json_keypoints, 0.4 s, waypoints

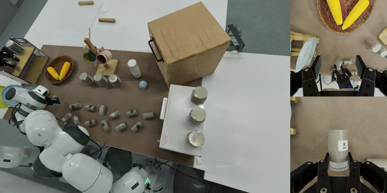R 386 314 85, 14 16 -98, 42 -90 -8, 40. L 572 543 304, -1 -38 -93, 60 -75 30, 67. Camera 246 -572 936, 31 23 -92, 20 -96 -17
{"right": {"points": [369.1, 294.5, 202.7, 373.7, 340.7, 88.0, 399.1, 286.7, 82.9]}, "left": {"points": [573.0, 588.4, 414.8, 598.1, 510.6, 316.6, 546.0, 575.8, 290.6]}}

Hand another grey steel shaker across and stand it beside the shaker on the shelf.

{"right": {"points": [408.0, 231.1, 335.8, 417.1, 288.4, 230.3, 434.0, 277.5, 227.7]}, "left": {"points": [527.4, 507.7, 404.7, 539.8, 395.0, 345.8, 488.8, 448.2, 298.4]}}
